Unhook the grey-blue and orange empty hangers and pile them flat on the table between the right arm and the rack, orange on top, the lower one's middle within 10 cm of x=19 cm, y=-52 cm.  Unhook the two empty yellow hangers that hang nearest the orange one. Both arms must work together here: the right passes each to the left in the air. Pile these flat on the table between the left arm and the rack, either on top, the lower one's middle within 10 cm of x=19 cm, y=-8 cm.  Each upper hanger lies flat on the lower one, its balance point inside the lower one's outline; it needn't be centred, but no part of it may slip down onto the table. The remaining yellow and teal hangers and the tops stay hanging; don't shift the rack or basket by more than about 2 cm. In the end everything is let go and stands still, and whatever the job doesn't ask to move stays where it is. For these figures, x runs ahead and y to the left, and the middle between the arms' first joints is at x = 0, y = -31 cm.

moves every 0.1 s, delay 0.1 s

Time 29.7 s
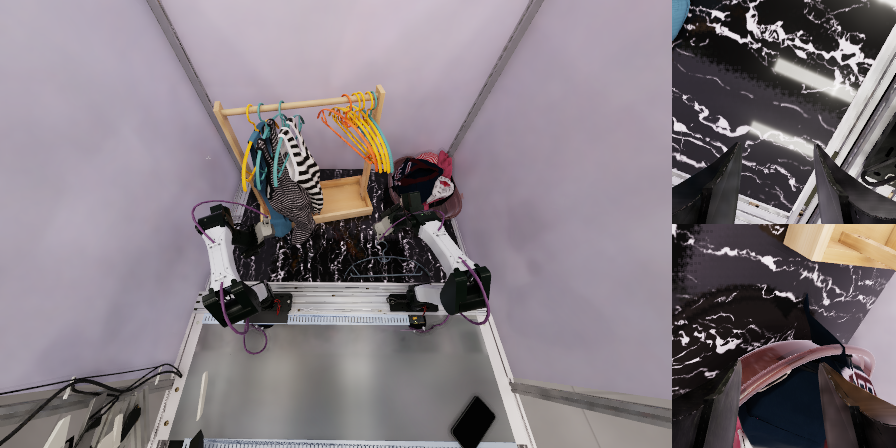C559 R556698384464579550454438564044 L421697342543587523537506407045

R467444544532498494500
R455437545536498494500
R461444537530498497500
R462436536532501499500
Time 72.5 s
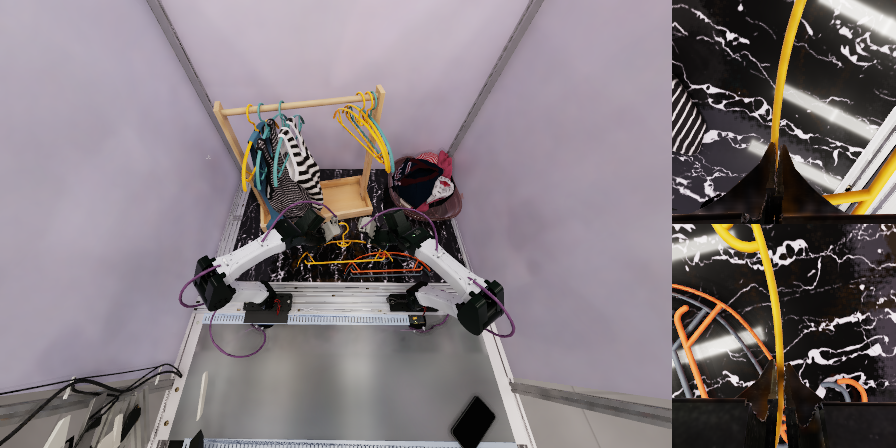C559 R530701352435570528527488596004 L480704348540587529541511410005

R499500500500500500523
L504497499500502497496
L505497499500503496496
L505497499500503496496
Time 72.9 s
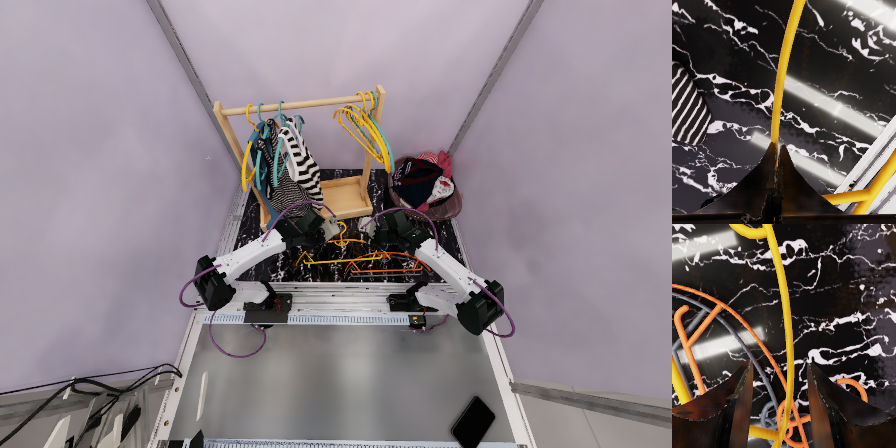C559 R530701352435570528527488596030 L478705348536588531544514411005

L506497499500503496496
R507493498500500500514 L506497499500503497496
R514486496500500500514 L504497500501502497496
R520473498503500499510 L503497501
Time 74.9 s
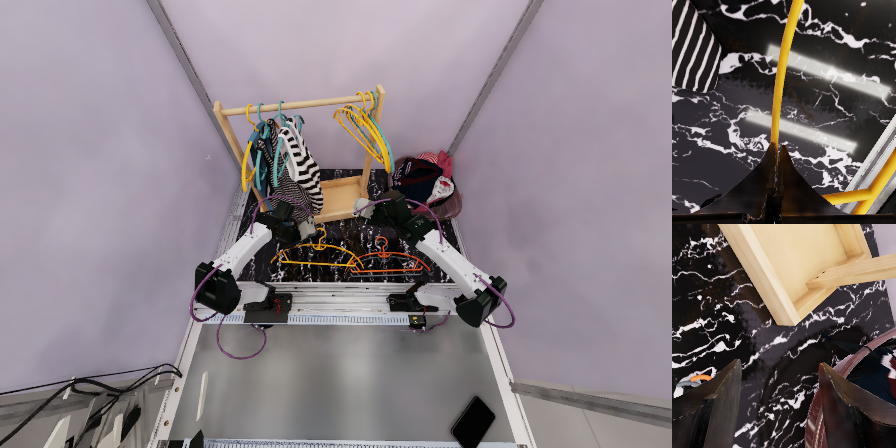C559 R533675374453558567534442574044 L452713351534593514532503405005

R491455534523512499500 L472521477486506502496
R490451534524513499500 L469521476486505502496
R490448534526515498500 L469521476486505500496
R488443535529517498500 L464522475486504499496
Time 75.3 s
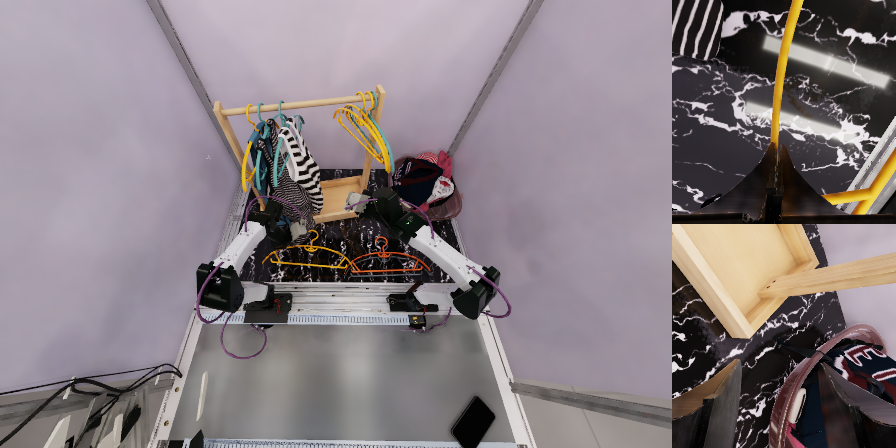C559 R529669382461548578536429561044 L442716351533594511530500405005

R489441535530518498500 L460522474486503499496
R495440532530521498500 L465519473488504497496
R500436529530522498500 L469517473489505495496
R502434523530524499500 L471516473491504494496
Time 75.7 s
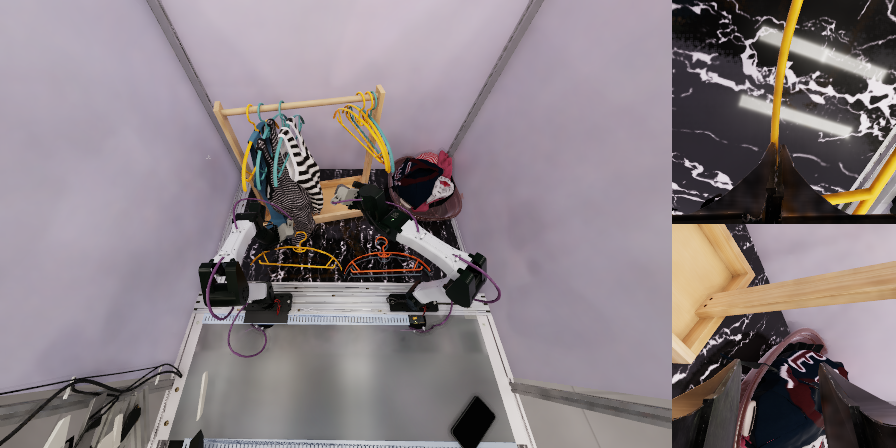C559 R523660391473532591536416541044 L428719351532594510533499406005

R503434518529524499500 L474516472491504493496
R505434513527525500500 L476516472493504492496
R507434509526526501500 L478516473494503491496
R511434505524527502500 L480517475497502490496
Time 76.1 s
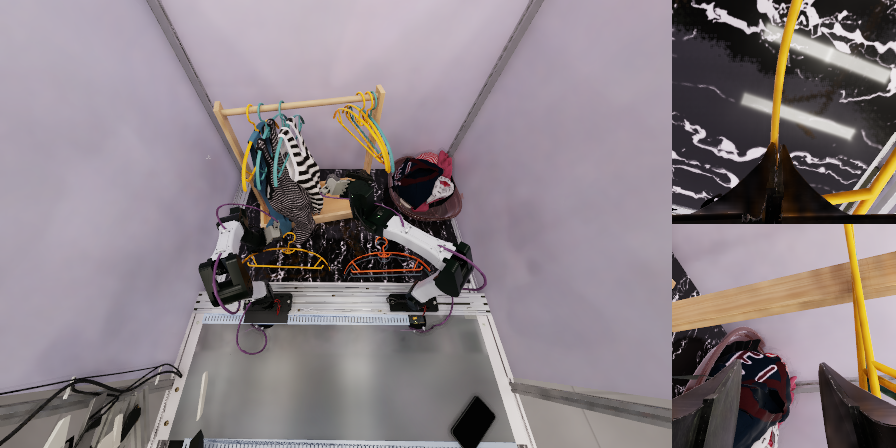C559 R521647397490511599534407514044 L415721349533594513535501406005

R514435501523528503500 L482517477498501490496
R515449497517522504500 L495514480497503490496
R517456496513520504500 L502520484497503491496
R517463495510517503500 L509526487497503491496
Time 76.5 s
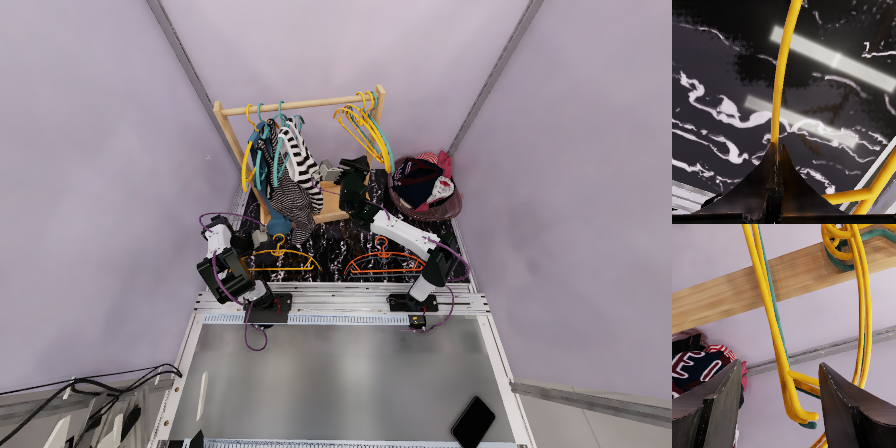C559 R521633400510493599532406490044 L404724347534592518538504407005

R514464497509516503500 L509530486497502490496
R510475497507512503500 L510523486496501491496
R510480499505510502500 L512520488496501492496
R510483500504509502500 L515518489495501492496
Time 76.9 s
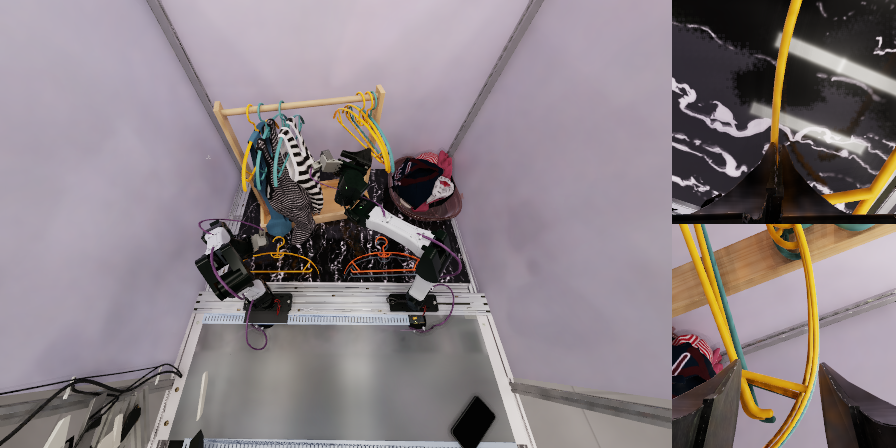C559 R524625400522485597530407479044 L403729347536591519536506407005

R510482501504508502500 L517520486494500492496
R508485500503507503500 L517518485493500491496
R507490499502505502500 L517517485493500492496
R507493499502505503500 L517516485493500492496
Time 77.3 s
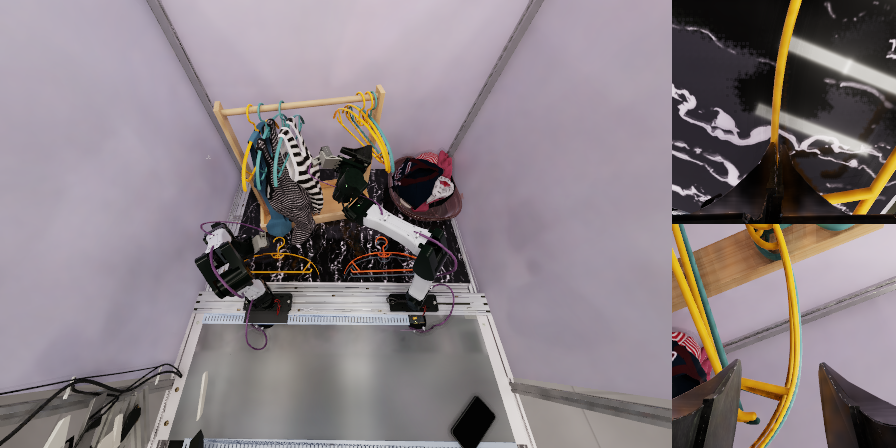C559 R524622400525483595529407476044 L403732347536591521535507407005

R506494499502504503500 L516518484493500492496
R506495500502504503500 L515518484492500493496
R505496500501503503500 L514516484492500493496
R504496500501502502500 L514513485493500494496
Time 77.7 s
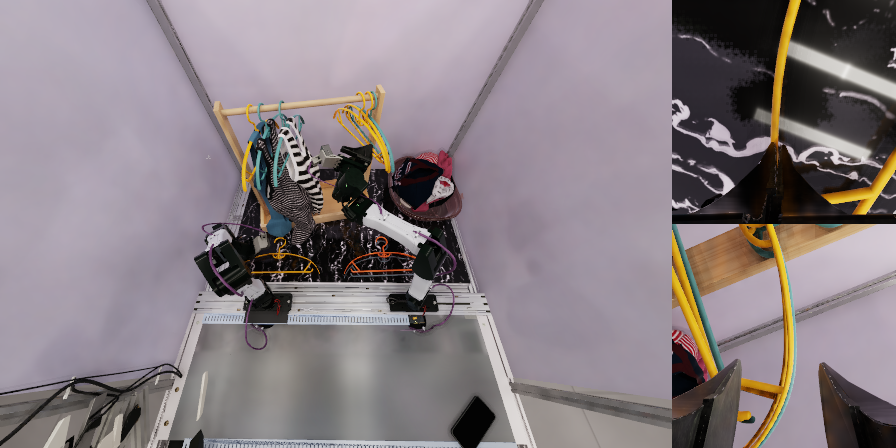C559 R525621400527482595528408474044 L403735347537590521535506407005

R504497500 L513510484493500494496
R502498500 L514509484493500494496
L513509484493500494496
L514509484493500494496
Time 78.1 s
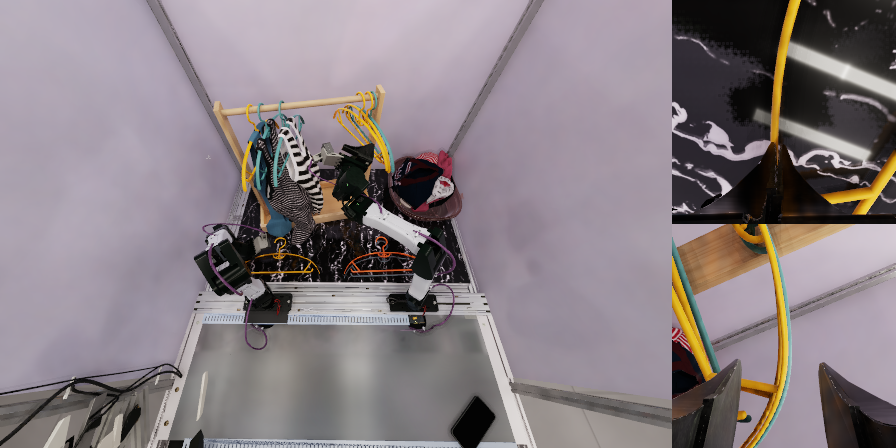C559 R526620400529482594530408473044 L403735347538590520535506407005

L513508485493500494496
L510505488494500495496
L507501492496500496496
L507500492496500497496
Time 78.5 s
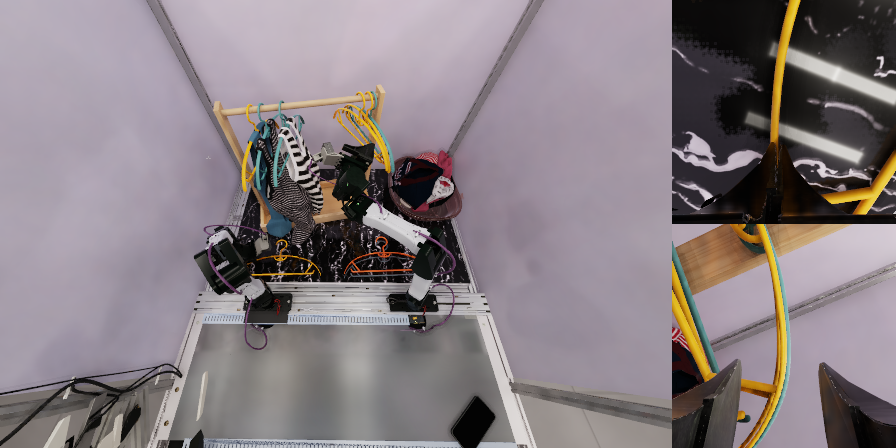C559 R526620400529482594530408473044 L405737345540590518535503407005

L507500493496500497496
L506500494497500497496
L503500496
L502500498
